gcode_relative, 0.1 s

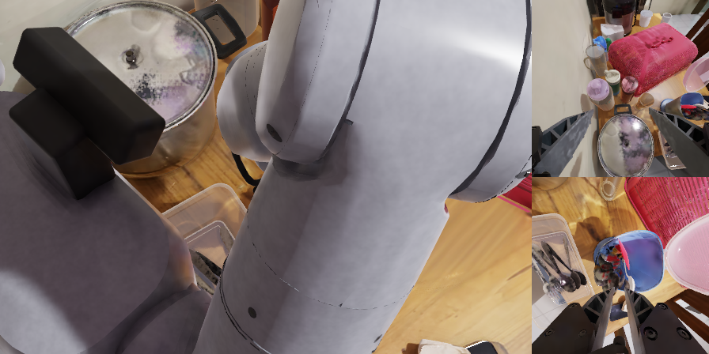R 272 -67 209, 26 -14 -95, 84 -45 30, 14. L 353 293 419, 54 -17 -82, -27 -96 2, 83. Camera -38 -258 971, 33 32 -89, 70 -72 0

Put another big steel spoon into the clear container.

T1 G91 G1 X2.2 Y-1.4 Z-5.9 A0.0 B0.0 C0.0 S14.3
